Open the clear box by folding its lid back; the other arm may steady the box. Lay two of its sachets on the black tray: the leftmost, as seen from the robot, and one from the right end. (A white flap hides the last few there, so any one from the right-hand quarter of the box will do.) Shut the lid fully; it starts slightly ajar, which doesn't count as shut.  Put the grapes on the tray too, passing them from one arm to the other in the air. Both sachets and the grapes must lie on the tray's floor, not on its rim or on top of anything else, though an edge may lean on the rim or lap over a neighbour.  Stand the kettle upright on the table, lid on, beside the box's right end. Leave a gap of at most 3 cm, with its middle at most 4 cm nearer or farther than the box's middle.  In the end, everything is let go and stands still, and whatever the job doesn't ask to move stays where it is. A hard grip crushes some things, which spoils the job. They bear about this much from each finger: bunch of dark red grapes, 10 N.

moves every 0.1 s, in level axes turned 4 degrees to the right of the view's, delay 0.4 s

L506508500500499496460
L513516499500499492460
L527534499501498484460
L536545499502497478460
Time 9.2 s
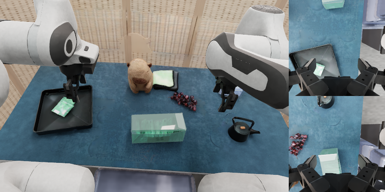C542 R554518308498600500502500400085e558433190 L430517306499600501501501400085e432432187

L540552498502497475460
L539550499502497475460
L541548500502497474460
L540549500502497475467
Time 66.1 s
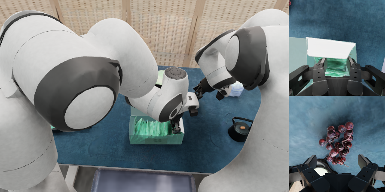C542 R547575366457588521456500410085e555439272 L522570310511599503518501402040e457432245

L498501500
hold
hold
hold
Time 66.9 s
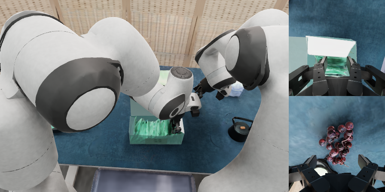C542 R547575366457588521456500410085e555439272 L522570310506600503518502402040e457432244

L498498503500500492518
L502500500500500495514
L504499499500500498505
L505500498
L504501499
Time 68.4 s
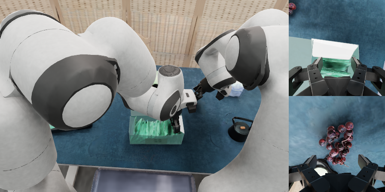C542 R547575366457588521456500410085e555439272 L523569313519598504521500402058e456432245

hold
hold
L499502500
L499503500
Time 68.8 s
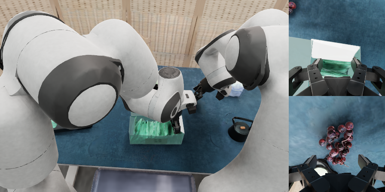C542 R547575366457588521456500410085e555439272 L524571313519598504521500402058e457432246

L498502501500502501500
L498502501500503501500
L496502501500503502500
L495502501500502503500
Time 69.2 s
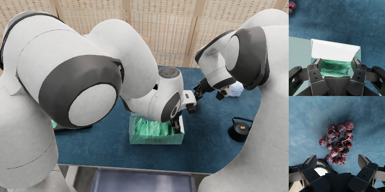C542 R547575366457588521456500410085e555439272 L524571313520598504521499402058e457432246

L494501500500502504500
L494501500500501503500
L496501499
L496501499
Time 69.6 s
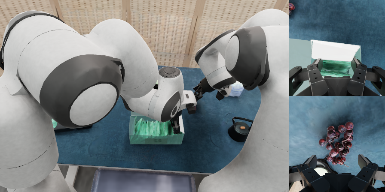C542 R547575366457588521456500410085e555439272 L523571313518598503517500402058e457432246

L497501499
hold
hold
hold
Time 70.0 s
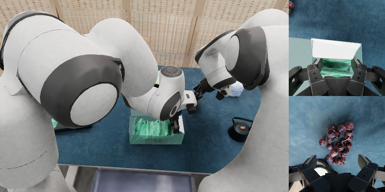C542 R547575366457588521456500410085e555439272 L522571313516599503517500401058e457432246

hold
L499497500
L499494500
L500494499499499498500
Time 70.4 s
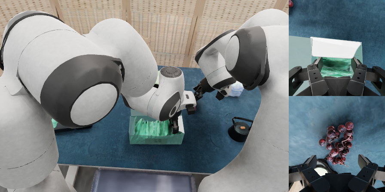C542 R547575366457588521456500410085e555439272 L522571313516599503517500401058e457432246

L502497498499497496500
L503501499500498496500
L504501499
L504502500
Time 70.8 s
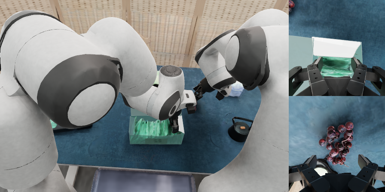C542 R547575366457588521456500410085e555439272 L522569313516599503517500402058e457432246

L503504501
L501506501
L501506501
L501503500
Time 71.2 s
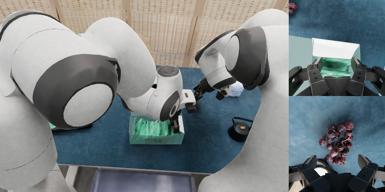C542 R547575366457588521456500410085e555439272 L523569313520598504519500402058e456432245

L500502500
L499502501500501502500
L498502501500501503500
L497501501499501505500
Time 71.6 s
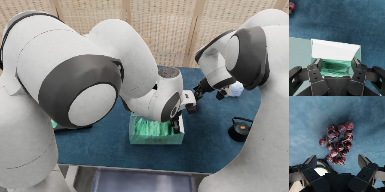C542 R547575366457588521456500410085e555439272 L523571313520598504519500402058e457432246

L498500501499501505500
L498499501500502505500
L497499501500502505500
L498500500
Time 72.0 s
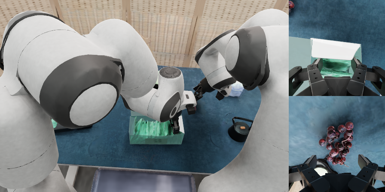C542 R547575366457588521456500410085e555439272 L522571313516599503518500402058e458432246

hold
hold
hold
hold
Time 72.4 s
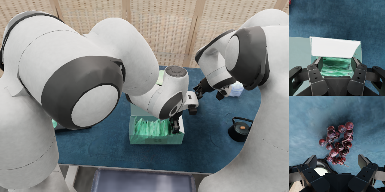C542 R547575366457588521456500410085e555439272 L521570313510600502516501401058e458432246

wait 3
L500498500500499498500
L500496500500497497500
L501496499
L504497499
L505501499
L502505500
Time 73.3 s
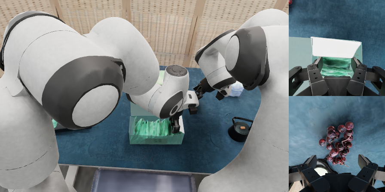C542 R547575366457588521456500410085e555439272 L522570313512599503518501402058e458432246

L500506500
L500504500
L500501500
L498501500
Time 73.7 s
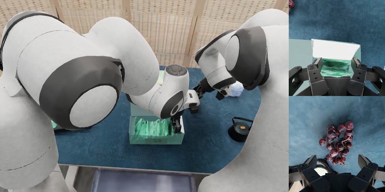C542 R547575366457588521456500410085e555439272 L523570313512599503518500402058e458432246

L497501500
L496500500
L495500500
L494499500
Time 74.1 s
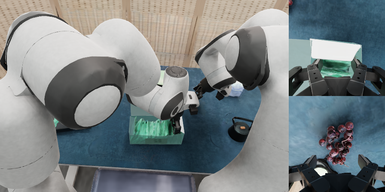C542 R547575366457588521456500410085e555439272 L523571313512599503518500402058e459433246

L496499499
L498499499
hold
hold
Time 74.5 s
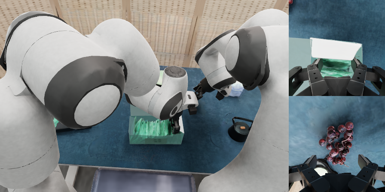C542 R547575366457588521456500410085e555439272 L521572313512599503518500402058e458433246

L499498499504502501500
L499497500508503502500
L498497499508503503500
L497498500506503503500
L495499501503502504500
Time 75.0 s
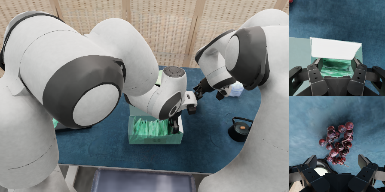C542 R547575366457588521456500410085e555439272 L521571313512599504517502401058e458432246

L495499501501501505500
L497500500500500503500
hold
hold
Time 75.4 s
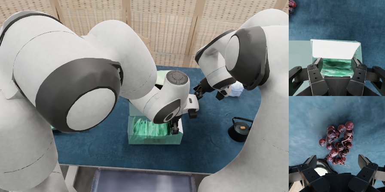C542 R547575366457588521456500410085e555439272 L521570313508599513512512401058e457432244

hold
hold
R499493494497497504460
R497487488493494507460
